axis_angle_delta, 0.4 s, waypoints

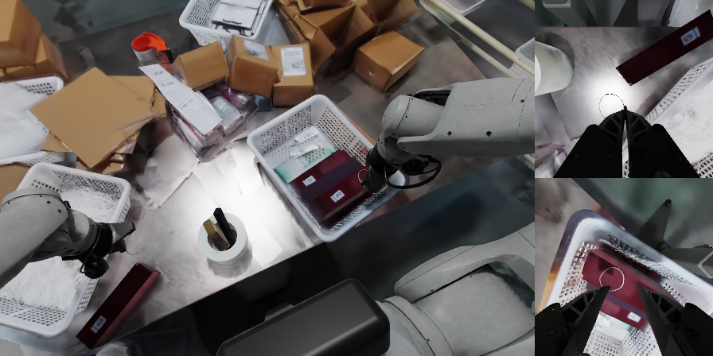R 257 -353 151, 0 0 -100, -65 76 0, 49. L 348 287 140, -1 -4 -100, -2 100 -4, 1. Camera 117 6 808, 36 -16 -92, -41 -91 0

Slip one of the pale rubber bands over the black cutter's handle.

right position: 0.0 0.0 0.1; rotation: 0.25 0.59 -0.77 0.2; gripper: 5.0
left position: 1.9 -15.1 2.0; rotation: -0.83 0.53 -0.16 10.7; gripper: 0.0
